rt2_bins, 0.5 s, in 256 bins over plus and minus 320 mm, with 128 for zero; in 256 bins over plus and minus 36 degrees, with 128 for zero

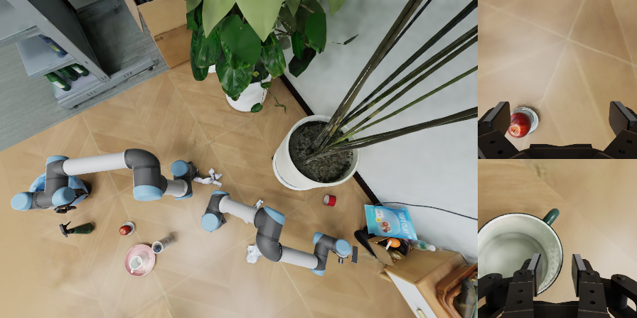R 617 -844 114, 13 -51 -85, -77 -59 23, 28. L -539 288 365, 1 0 -100, 93 37 1, 85. Camera 222 -190 1437, 12 19 -97, 85 -53 0

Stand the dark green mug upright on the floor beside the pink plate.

0 129 126 125 128 128 128 172 128 128 128 128 128 128 0
